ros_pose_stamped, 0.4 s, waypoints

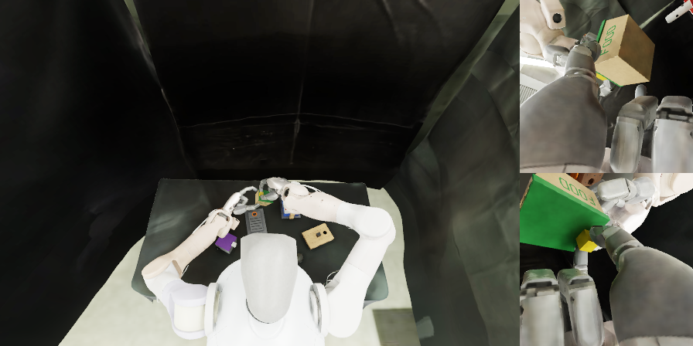R 506 11 251, 0 58 -82, -100 1 1, 14, tips -42 -85 196, -40 -106 195, -22 -78 97, -3 -80 91, 16 -85 80. L 503 34 208, 13 -99 -8, 99 13 1, 68, tips -54 59 199, -51 139 199, -25 78 97, -3 80 93, 15 86 83. Camera -113 10 1352, 56 0 -83, 0 -100 -1
right_pose: {position: {x: 0.5060, y: 0.0106, z: 0.2510}, orientation: {x: -0.670, y: 0.678, z: 0.216, w: 0.212}}
right_gripper: {position: 0.0138}
right_thumb: {thumb_x: -0.0418, thumb_y: -0.0852, thumb_z: 0.1959}
right_index: {index_x: -0.0399, index_y: -0.1058, index_z: 0.1946}
right_middle: {middle_x: -0.0218, middle_y: -0.0783, middle_z: 0.0974}
right_ring: {ring_x: -0.0026, ring_y: -0.0798, ring_z: 0.0908}
right_little: {little_x: 0.0157, little_y: -0.0855, little_z: 0.0803}
left_pose: {position: {x: 0.5025, y: 0.0340, z: 0.2079}, orientation: {x: 0.488, y: 0.550, z: -0.445, w: 0.511}}
left_gripper: {position: 0.0679}
left_thumb: {thumb_x: -0.0536, thumb_y: 0.0586, thumb_z: 0.1985}
left_index: {index_x: -0.0513, index_y: 0.1390, index_z: 0.1989}
left_middle: {middle_x: -0.0247, middle_y: 0.0784, middle_z: 0.0973}
left_ring: {ring_x: -0.0029, ring_y: 0.0801, ring_z: 0.0933}
left_little: {little_x: 0.0150, little_y: 0.0855, little_z: 0.0830}

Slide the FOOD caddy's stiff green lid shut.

right_gripper: {position: 0.0000}
left_pose: {position: {x: 0.5034, y: 0.0409, z: 0.2083}, orientation: {x: 0.488, y: 0.550, z: -0.446, w: 0.510}}
left_gripper: {position: 0.0708}
left_thumb: {thumb_x: -0.0535, thumb_y: 0.0589, thumb_z: 0.1985}
left_index: {index_x: -0.0512, index_y: 0.1386, index_z: 0.1989}
left_ring: {ring_x: -0.0028, ring_y: 0.0801, ring_z: 0.0934}
